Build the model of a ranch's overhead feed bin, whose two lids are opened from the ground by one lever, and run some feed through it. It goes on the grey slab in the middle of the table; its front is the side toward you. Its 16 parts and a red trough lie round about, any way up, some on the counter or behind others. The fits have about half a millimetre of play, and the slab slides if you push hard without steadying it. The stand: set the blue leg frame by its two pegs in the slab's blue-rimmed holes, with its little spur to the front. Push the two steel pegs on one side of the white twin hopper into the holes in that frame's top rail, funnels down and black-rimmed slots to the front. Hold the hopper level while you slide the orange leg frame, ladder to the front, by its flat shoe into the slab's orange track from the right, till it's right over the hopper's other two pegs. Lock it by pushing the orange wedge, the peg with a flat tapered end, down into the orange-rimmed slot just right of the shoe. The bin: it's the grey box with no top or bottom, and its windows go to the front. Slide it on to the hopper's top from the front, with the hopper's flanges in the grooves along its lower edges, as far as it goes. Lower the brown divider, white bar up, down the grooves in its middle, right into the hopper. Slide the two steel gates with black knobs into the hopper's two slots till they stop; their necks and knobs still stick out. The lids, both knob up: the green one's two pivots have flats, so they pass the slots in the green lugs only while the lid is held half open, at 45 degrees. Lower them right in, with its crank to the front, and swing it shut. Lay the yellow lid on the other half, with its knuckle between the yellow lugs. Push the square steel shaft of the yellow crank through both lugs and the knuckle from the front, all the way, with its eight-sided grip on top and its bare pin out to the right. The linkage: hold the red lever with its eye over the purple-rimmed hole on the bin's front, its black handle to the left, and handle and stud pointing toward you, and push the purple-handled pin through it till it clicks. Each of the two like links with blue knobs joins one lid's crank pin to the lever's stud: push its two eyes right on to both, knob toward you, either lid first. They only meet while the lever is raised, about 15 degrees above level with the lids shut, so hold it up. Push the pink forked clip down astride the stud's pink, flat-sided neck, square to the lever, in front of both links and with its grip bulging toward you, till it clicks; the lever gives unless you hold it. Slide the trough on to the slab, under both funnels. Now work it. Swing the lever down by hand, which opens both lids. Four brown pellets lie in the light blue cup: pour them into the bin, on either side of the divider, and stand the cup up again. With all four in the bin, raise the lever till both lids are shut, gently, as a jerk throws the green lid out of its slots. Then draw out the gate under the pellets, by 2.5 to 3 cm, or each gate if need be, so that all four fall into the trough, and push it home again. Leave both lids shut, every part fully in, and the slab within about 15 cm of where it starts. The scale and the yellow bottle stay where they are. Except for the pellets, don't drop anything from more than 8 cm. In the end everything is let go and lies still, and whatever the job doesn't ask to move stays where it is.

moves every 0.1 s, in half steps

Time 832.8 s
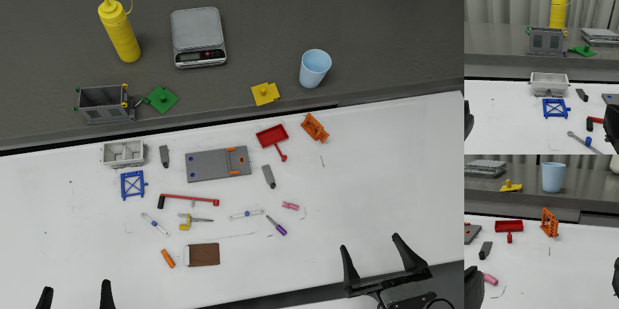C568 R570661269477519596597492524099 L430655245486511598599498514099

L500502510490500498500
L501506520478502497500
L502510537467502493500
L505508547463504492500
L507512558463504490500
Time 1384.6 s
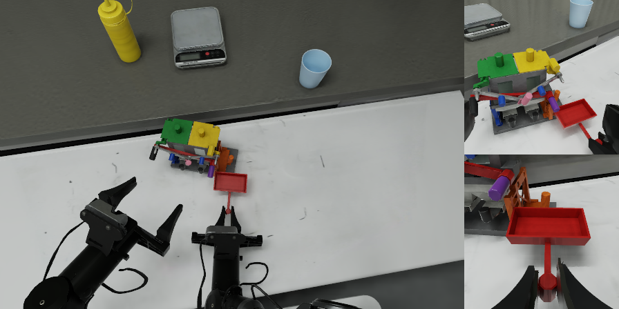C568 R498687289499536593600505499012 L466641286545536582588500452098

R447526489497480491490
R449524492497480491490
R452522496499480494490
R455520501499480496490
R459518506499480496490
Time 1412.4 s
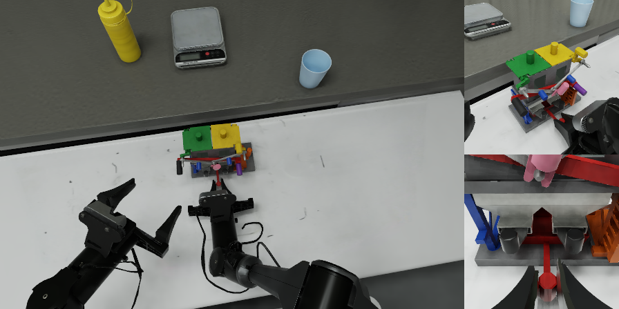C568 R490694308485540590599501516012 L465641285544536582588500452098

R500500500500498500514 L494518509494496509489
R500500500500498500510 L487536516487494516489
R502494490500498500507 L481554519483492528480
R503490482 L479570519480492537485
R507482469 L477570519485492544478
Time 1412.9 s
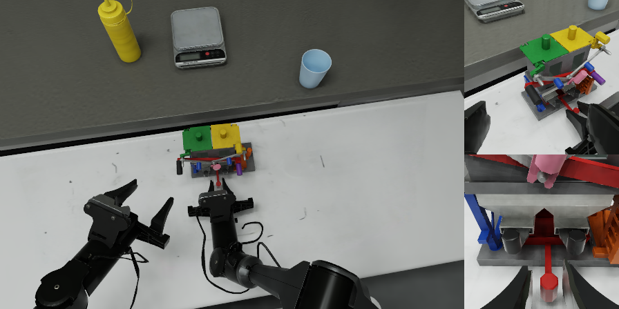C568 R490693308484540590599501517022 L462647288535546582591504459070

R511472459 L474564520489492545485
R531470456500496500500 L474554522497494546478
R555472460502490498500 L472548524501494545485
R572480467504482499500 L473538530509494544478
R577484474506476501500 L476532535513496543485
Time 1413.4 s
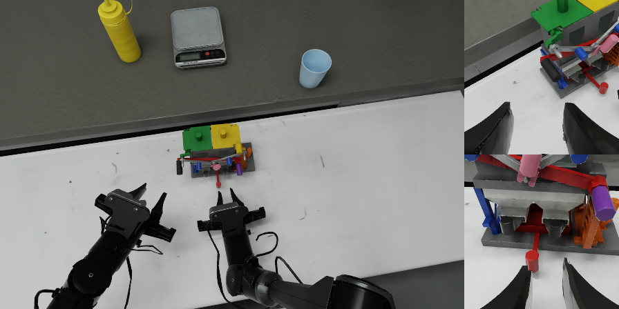C568 R497688299477540589597499526022 L460658292521556580591519462034

R574488479504472503506 L480528537518500539478
R568492480502472502506 L483522540522504538484
R556496491502472502506 L487514541527508531478
R547500497500472502500 L493510541532512527484
R535502512500476502500 L499506542533514520500
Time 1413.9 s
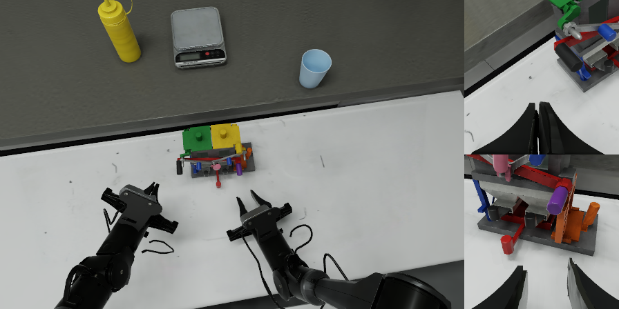C568 R508686297459539583590499544029 L457665296513556582587532464000

R527502523500478502500 L503500543534518514500
R521504534500480502505 L507494544533522507500
R520504538500480502505 L513492543532526501500
R518504539500482502505 L522492540531532495500
R518502541500482502500 L528490539528534488500
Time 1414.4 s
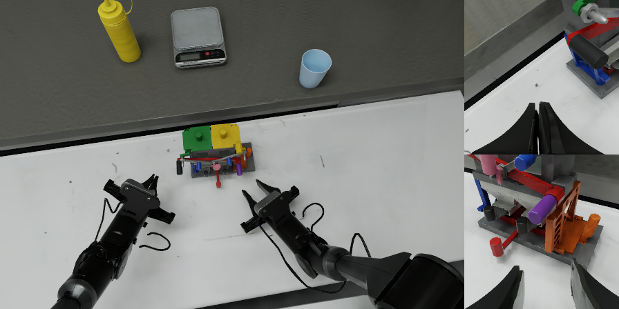C568 R511686303445538574580499560034 L454672304516550585585537463000

R515500547499482504500 L534486540525538482500
R514500551499482504500 L540480541524542476500
R513500557499482504500 L542474541523546471500
R515498561499482504500 L544474540519550469500
R518496566499484504500 L547474536515554470500
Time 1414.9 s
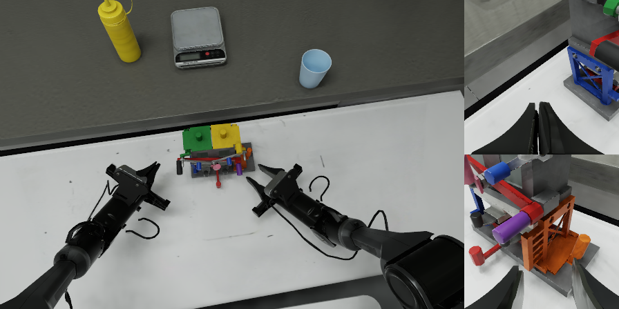C568 R513685312433537564568497573036 L454677313534543584584525453000

R520496566499486504500 L548476532511556469500
R523504558495488503500 L546480528509560471500
R524512550493492503500 L545482523504560472500
R519512533493498505500 L543494511500562476500
R513506522493504507500 L543506499493560479500
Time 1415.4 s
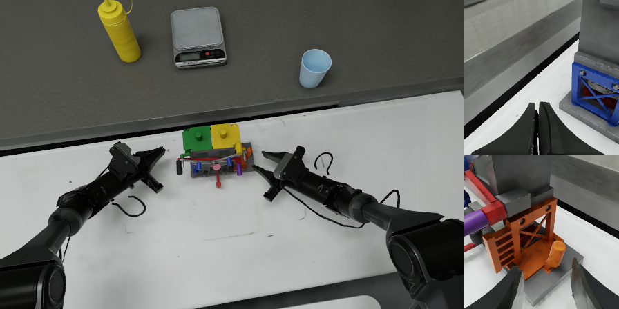C568 R517686321425539553556496583036 L456682326562536569571510431000

R508500515494508509500 L550508482492552485500
R505494517496512510500 L554504468492542487500
R505494517496512510500 L554494464496534489500
R505494517496512510500 L556480468502528490500
R506494515496510510500 L555470472505524493500
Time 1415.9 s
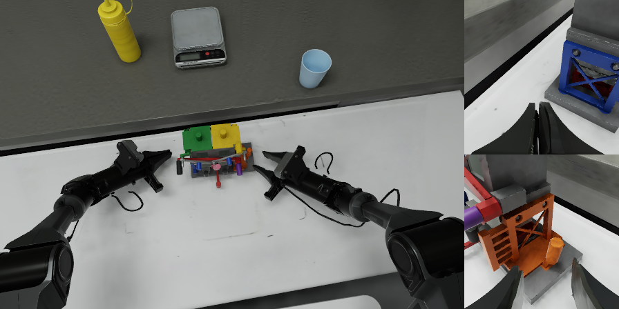C568 R517687322425540553556497582036 L458689326572538559563501422000

R502492511499508508500 L557464473507522493500
R501492506499504504500 L551462474507520493500
R501496504 L547462475507518493500
L546462477507516493500
L546462477507516493500
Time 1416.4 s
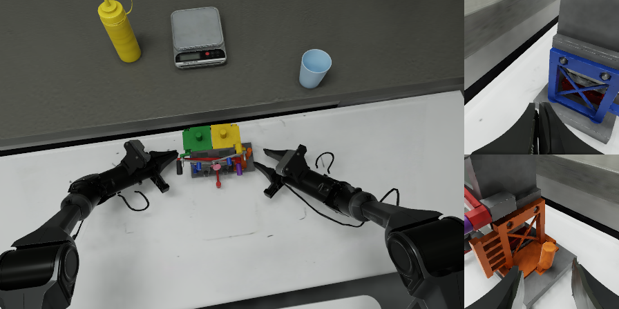C568 R517686323426538555560500580036 L463689326573538557561500421000

L544462477507518493500
L538462476507518493500
L532462475507516493500
L530462474507516495500
L530464474507516495500
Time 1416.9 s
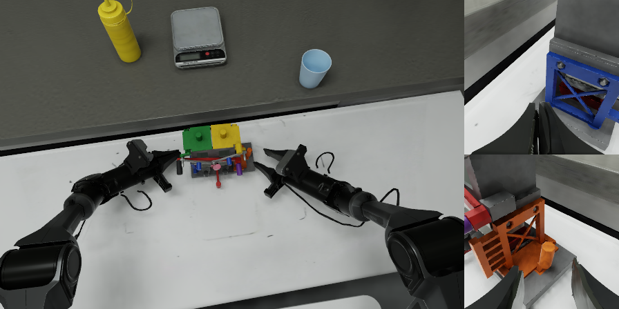C568 R518686323426538555560500580036 L464689326573537557562500421000

L530464474507518493500
L528466474505516493500
L522474479505514495500
L514484486503508496500
L508494491
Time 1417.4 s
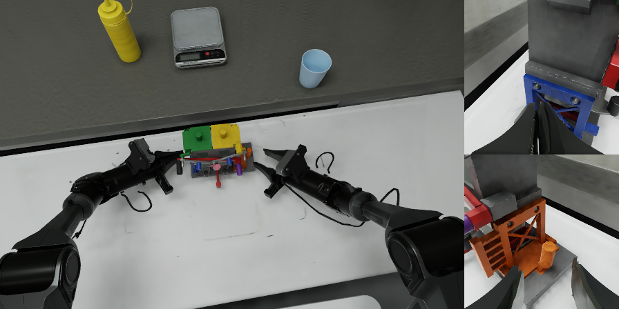C568 R517686323425538555559500581036 L468684324578534553556501417000

L503500496
hold
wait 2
R487504504
R476510510
R470514513500500502500
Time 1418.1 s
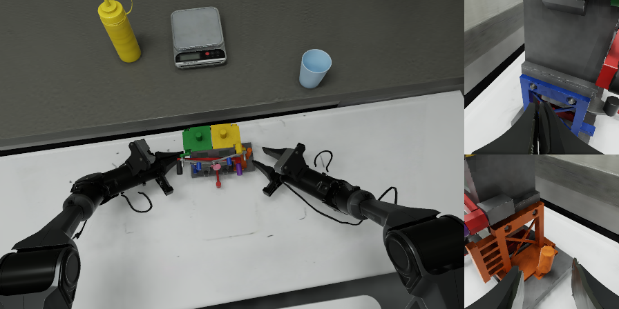C568 R516686325425537555559500581036 L468684323578534553556501417000

R469518515
R478514511
R482510509
R484508510
R482508509
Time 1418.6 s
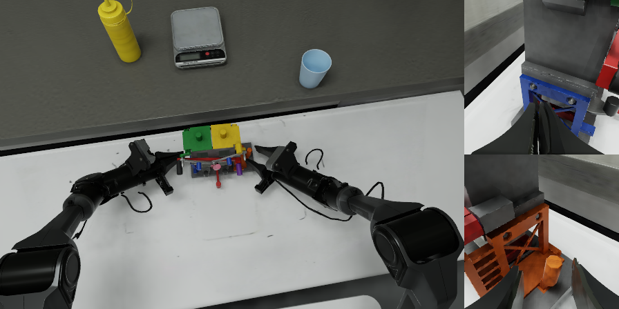C568 R512689327425537555559501581036 L468684323578534553556501417000

R482508509
R482506509
R487504506
R489504504
R491504505
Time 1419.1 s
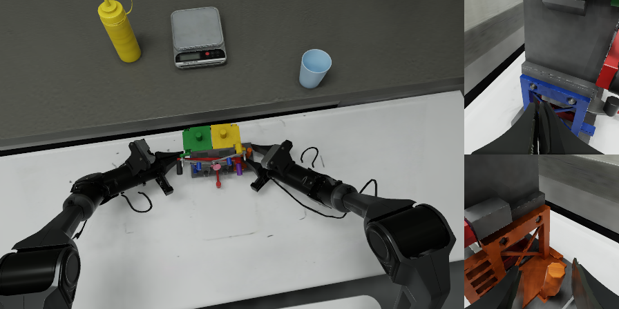C568 R509690328425537555559501581036 L468684323578534553556501417000

R491502503
R494500501
R496498501
R496498501
R496498499
hold
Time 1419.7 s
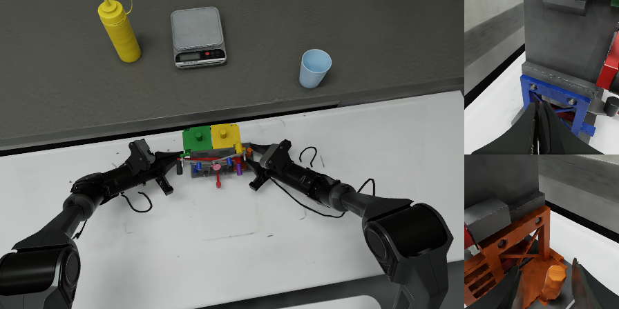C568 R509691329425537555559501581036 L468684323578534553556501417000

hold
R500500500502500500464
R500500500500500500464
R500498500500500500479
R498500498500500500489
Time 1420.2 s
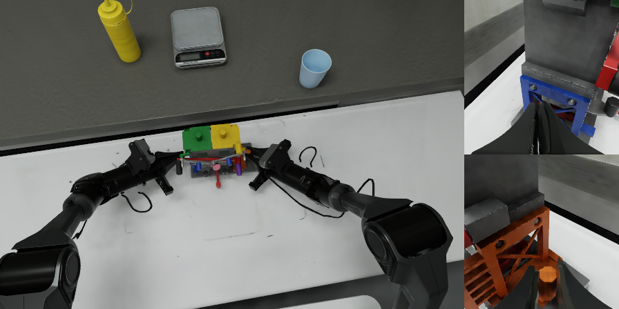C568 R509690329426537555560500580012 L468684323578534553556501417000

R498500498500500500489
R498500498500500500489
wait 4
R502502498 L502500500
R502504498 L504502501
R503508496498500500490 L508502501
R503510496 L508502503
R503512494496500497490 L508504503
R503512494 L508504503
R503514494 L507504505
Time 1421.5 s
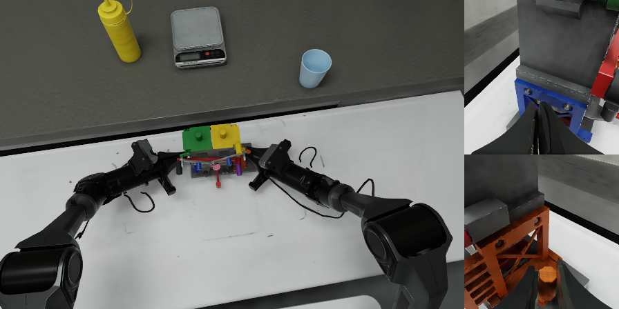C568 R509691329426537555560500580012 L470684323579533552555500417000

R505516495 L507504505
R505518493495500495490 L505502505
R505522493495500495490 L503502505
R505522493495500495490 L503500505
R508524491493500495490 L504500503
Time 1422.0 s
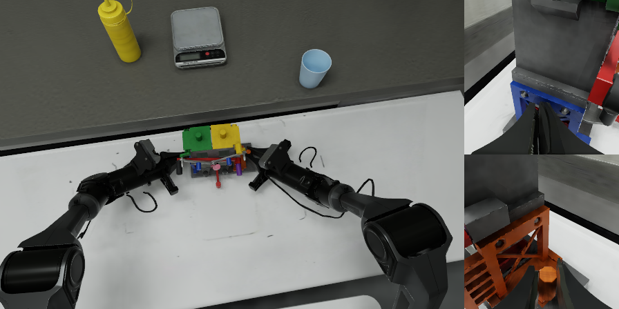C568 R509691329426537555560499580012 L471684323578533552555500417000

R508528491493500495490 L504500503502502502500
R508528491493500495490 L504500503
R508530491493500493490 L506500503
R510534489491500492490 L508498501
R510534489491500492490 L508498501
R510536489491500492490 L510498502502502500500
R510540487489500492490 L510498502
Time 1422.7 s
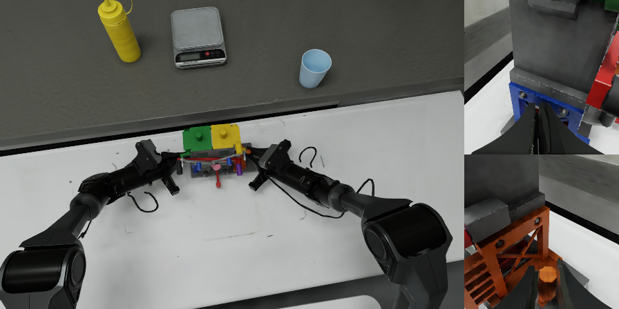C568 R509691329426537555560499580012 L472684323578533552555500417000

R510540487489500490490 L510496502
R512542488489500490490 L510496500
R512546486489500490490 L510496500
R512548486487502490490 L512496500502504500500
R512548486488502488490 L512496500
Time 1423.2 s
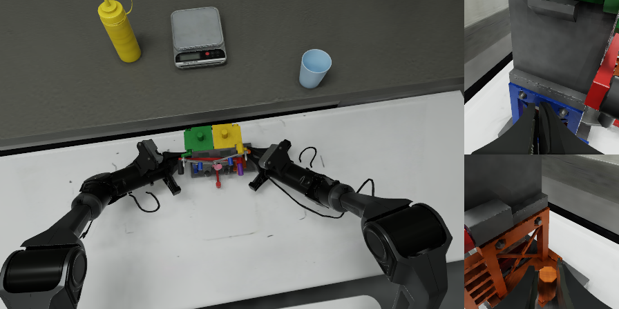C568 R509691329426537555560499580012 L473684323579533552555500417000

R513550484488500488490 L512496500
R515552484488500488490 L514496500
R515552484488500488490 L514496500
R515552484488500488490 L512496500
R515552484488500488490 L512496500
R515552484488500488490 L512496500
R514548486488502488490 L510496500
R514548486488502488490 L508498499
R515550484488500488490 L509498497
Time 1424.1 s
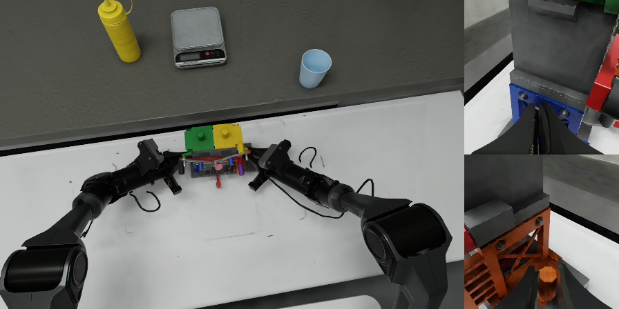C568 R509691329426538556560500580012 L473684324579533552555500417000

R515550484488500488490 L509498497
R515550484488500488490 L509498497
R515550484488502488490 L509498497
R507522493495500495490 L496498497
R500496500502500500490 L482500497
R500500498500500500514 L466502497500500500500
R500502498500500500510 L448502496500496500500
R507496495498500500507 L429504476498492500514
R511484494 L413504460498488502506
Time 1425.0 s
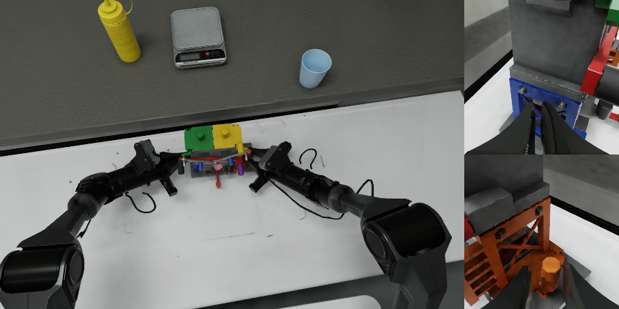C568 R509692328427540555560500580022 L471684323580533550553501415004

R511478496 L423504463500488502500
R517462493 L446494455501480504500
R522448489 L466488446503470505506
R526432478504500503512 L472488445503462507511
R525418468503502505512 L473492453501458506509
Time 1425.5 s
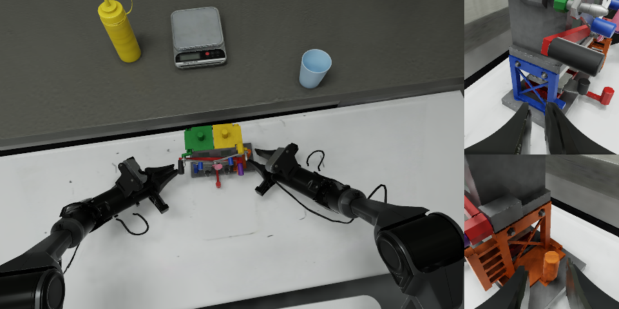C568 R513687324427541555560500580029 L464681312570534562566503425011

R521424467503502505507 L473500463499462506500
R520424463503502505515 L473504467499466506506
R522424461501500504515 L473506467499468508506
R523422457501500504508 L475506468499468508500
R523422455501502504515 L477508468497470508506
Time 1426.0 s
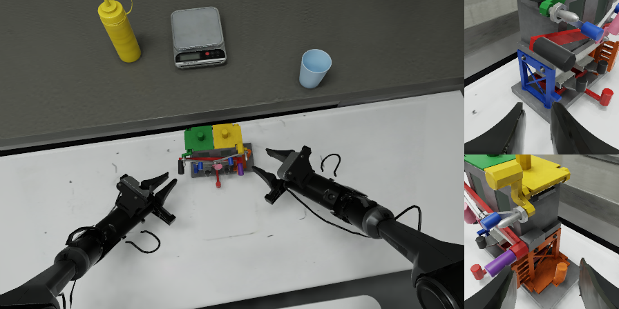C568 R517673317426539555560499580047 L463679306556535575579506439018

R522426453499502504514 L476510470497470508506
R521430455497504504508 L478510470497472506500
R523432455497504504516 L478510470497474508507
R525434455498504502515 L478510470497474508506
R522444463498504502508 L480512474497478508500
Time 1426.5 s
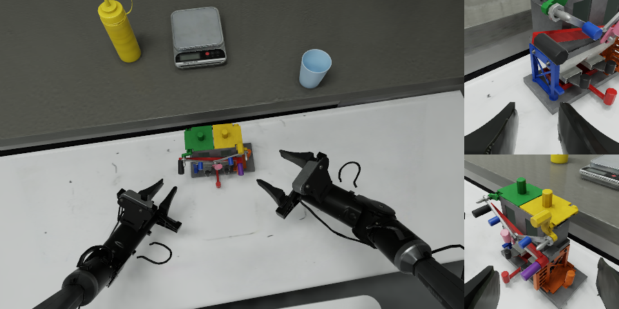C568 R521655305425536556560499580075 L462677300539536585589508456029

R524448463496506501515 L481510477497476508506
R528448464494508501515 L483510477497476508506
R526464476494508501508 L485510481497482508500
R525470484494508499511 L488510488497482508500
R524474490494510499510 L493506491499480508500
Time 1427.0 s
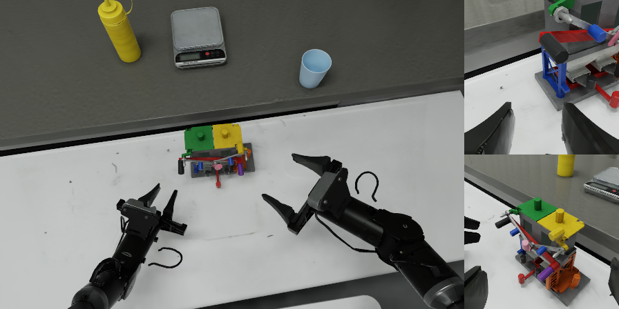C568 R523644296424535555558498581096 L463676298525537589595510469035

R520484499494510501505 L497502493499478508500
R516494513494512501500 L498502498496476510500
R513502522494512501500 L498500502496478510500
R512504524496512501500 L503496507498478510500
R512502524496512499500 L505490509500480510500
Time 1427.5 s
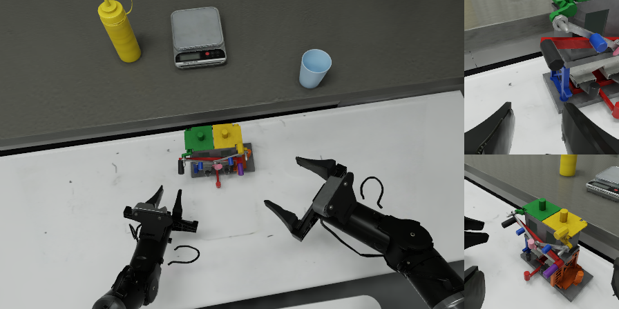C568 R524643294424535555558499581098 L465674297509538592598511485035

R510502524498512500500 L506486511500480510500
R510502524498510500500 L510482514502480511500
R507502517498506500500 L512480516502480512500
R502502512 L506488513502486512500
R501504506 L502492512502488514500
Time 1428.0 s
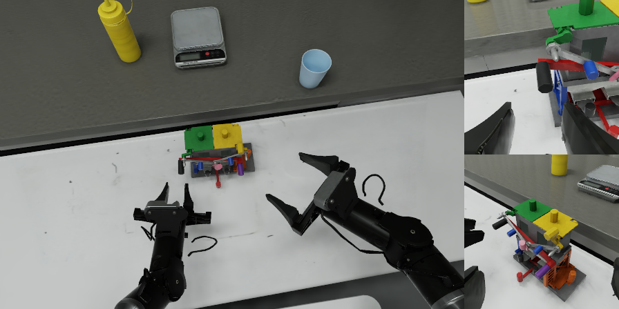C568 R526642296427536558562500579098 L469669298495538592599511501035

R502504502 L502496512502490514500
L506496513502492514500
L504496515502494514500
L502500514502498514500
L502502512499498518500
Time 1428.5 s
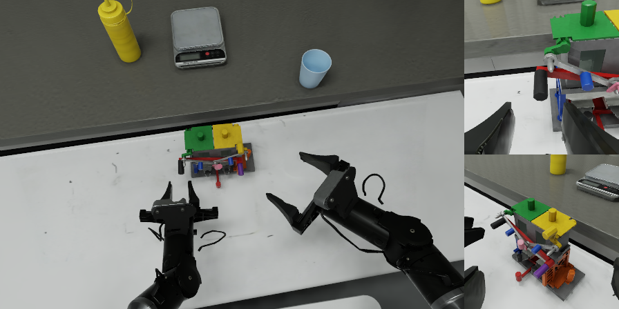C568 R526643297427536558562500578098 L471667298488538592599511509035

L506502511497496518500
L507502509497494520500
L502504511499498518500
L496506512501502516500
L495506515501506516500
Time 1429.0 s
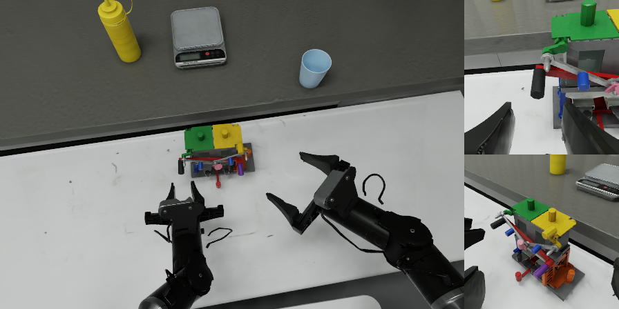C568 R526643297427536558562500578098 L473666298481540590598513515035

L497506516501508516500
L497506516501508516500
L497506516504508515500
L498502514504508513500
L498498512503506509500
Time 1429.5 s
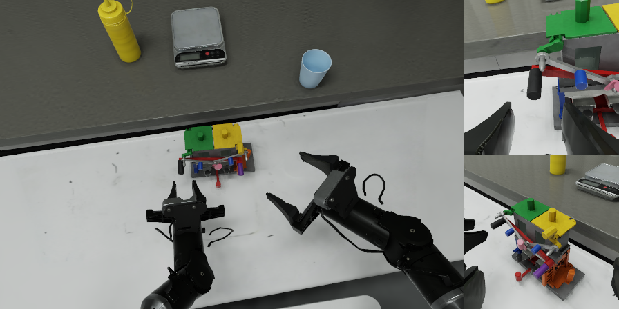C568 R526643297427536558562500578098 L473667299481539590598517513035

L497498508503504507500
hold
hold
hold
L496502497
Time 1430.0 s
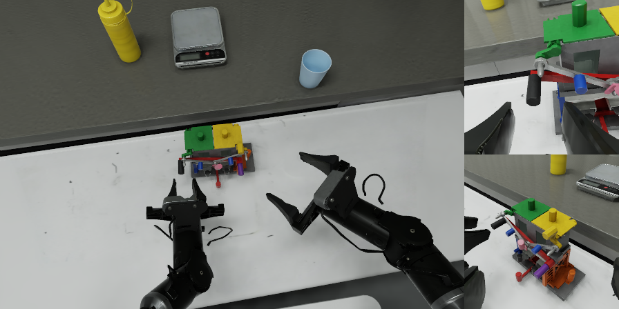C568 R526643296427536558562500579098 L473666300482537591597520511035

L496502497
hold
hold
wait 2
L494504513
L486508526
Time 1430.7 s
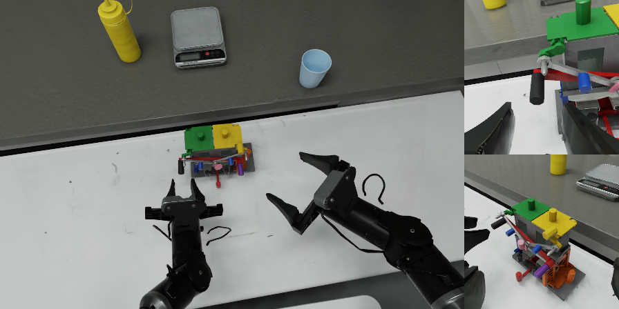C568 R526643296427536558562500579098 L472667300481537591597521512035

L486512534
L494512536
L506506527
L508502524
L507500521
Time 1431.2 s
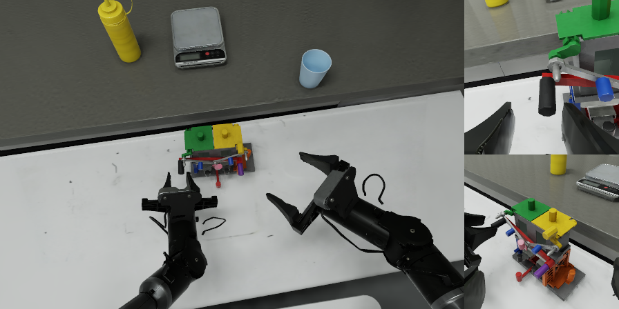C568 R526643296427536558562500579098 L469670305480537591597522512035

L506500523
L506500523
L507500521
L507498517
L508496515
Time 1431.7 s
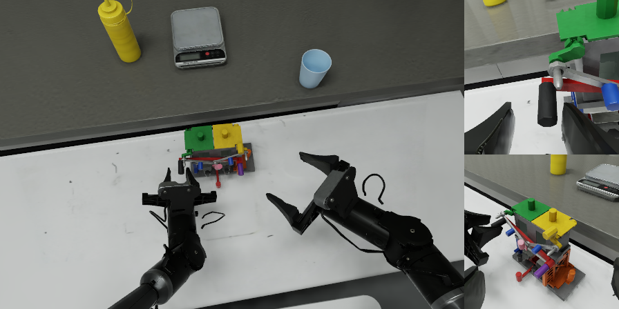C568 R526643296427536558562500579098 L468671308481538591597522512035

L508496515
L508494511
L507492509
L507492507
L509492506
L509492506
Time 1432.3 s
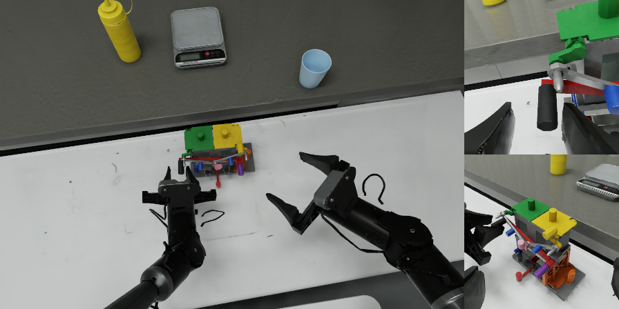C568 R526643296427536558562500579098 L468672309481538591597522511035

L509492506
L507492505
L506496503
L502496500
hold
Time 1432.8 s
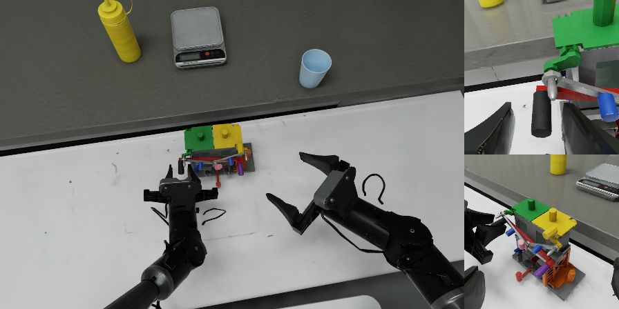C568 R526643296427536558562500579098 L469671310482537591597520511035

hold
L500498500500498500464
L500498500500498500464
L498498500500498500480
L498500500502498500487
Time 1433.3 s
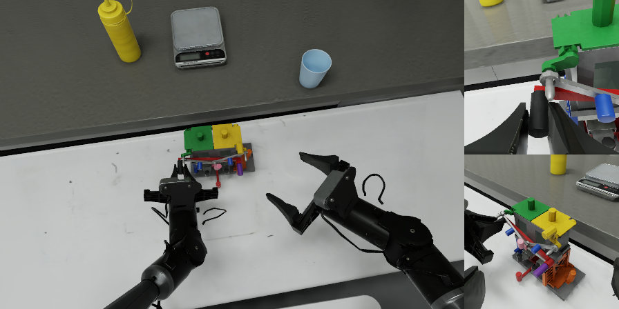C568 R526643296427536558562500579098 L469671310482538591597520511014

L498498500502500502487
L496498499502500502487
hold
hold
hold
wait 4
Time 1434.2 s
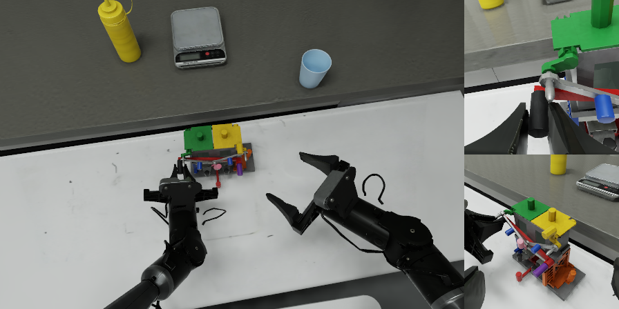C568 R526643296427536558562500579098 L469671310482537591597521511013

hold
L498506500499498496490
L498510500499498492490
L498522500501500484490
L498532500502500476490
L498540500503500468490
L500546502504502464490
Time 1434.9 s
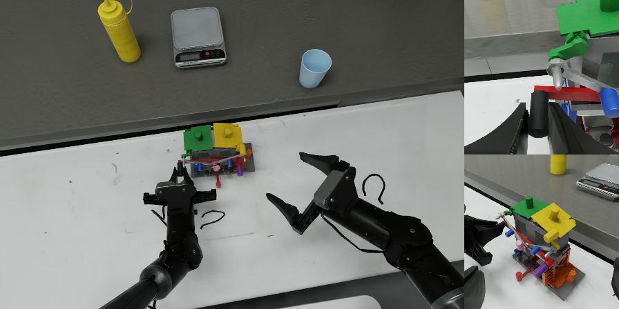C568 R526643296427536558562500579098 L469675310486537592599509511013

L502552502505502458490
L504552503505500458490
L502538502503500470490
L504534503500498472490
L504530503502500476490
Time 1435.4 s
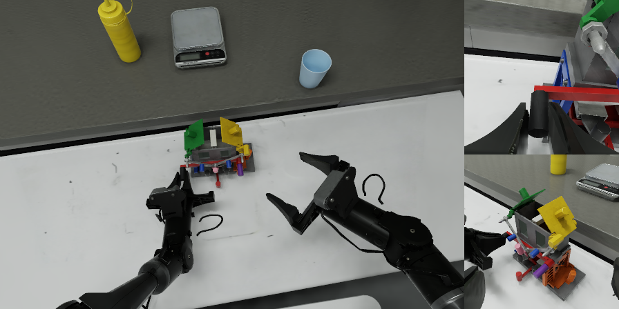C568 R526643296427536558562500579098 L469683310495537593598486511013

L504530501504498476490
L502520500503498484490
L502516502502498486490
L502514502502498488490
L502516502502498486490
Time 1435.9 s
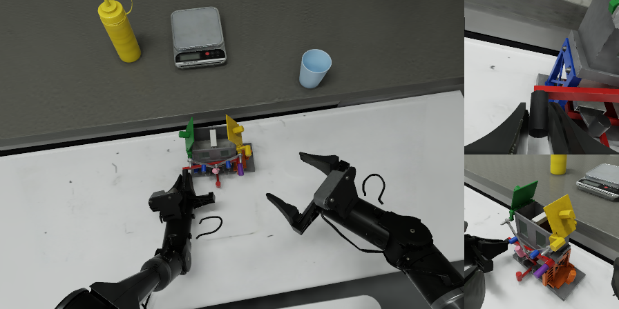C568 R526643296427536558562500579098 L471688310499536593596474511013

L502516502502498486490
L500514502502498488490
L500512502502498488490
L498506502501498492490
hold
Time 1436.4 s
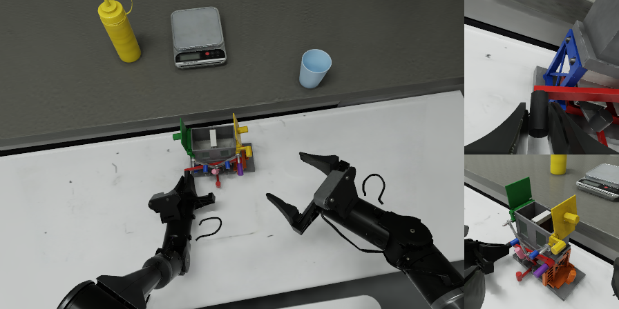C568 R526643296427536558562500579098 L471690310502535594594467510013

hold
L496500501
L496500499
L496500501
L494500501
L496500499
hold
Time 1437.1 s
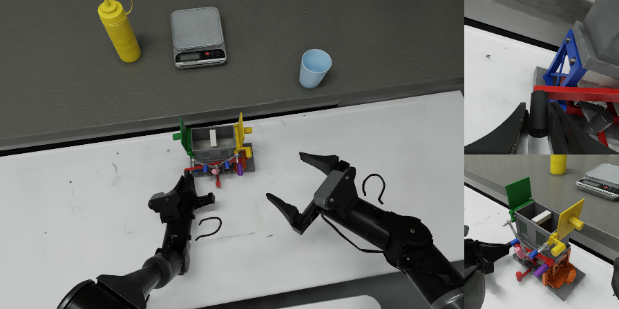C568 R526643296427536558562500579098 L471690310502535594594467510013

hold
hold
hold
hold
R510504528502506502500
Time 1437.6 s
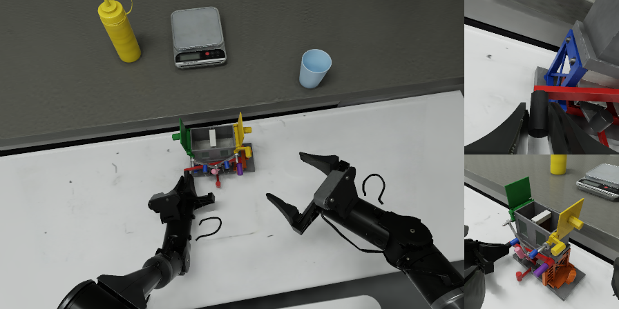C568 R526643297427536558562500578098 L471690310501535594594467511013

R521510556504512503500
R528510579508518503500
R530504588511520506500
R524494575514516504500
R527490573514518504500
